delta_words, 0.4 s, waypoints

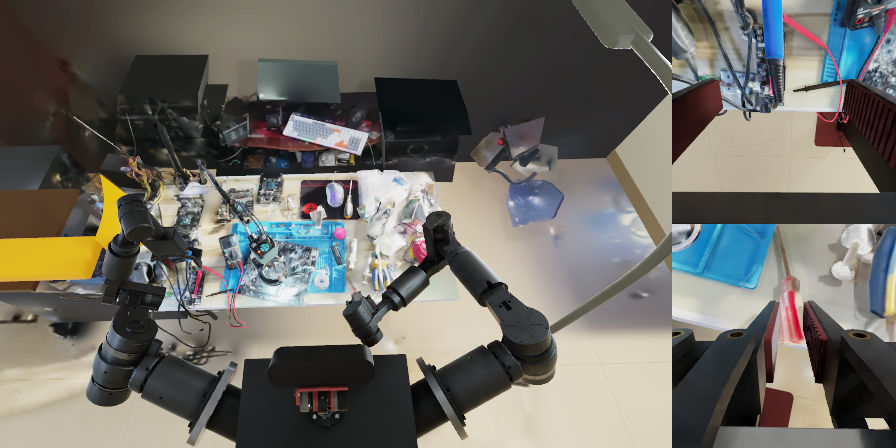R 57 1180 408, -6 82 57, 97 -10 24, 18. L -509 1036 466, -1 100 0, 100 1 4, 86. Camera 1204, -1 86 52, 100 1 0

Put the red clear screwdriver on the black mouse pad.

R up 15 near 2 tipaway 0 close 18
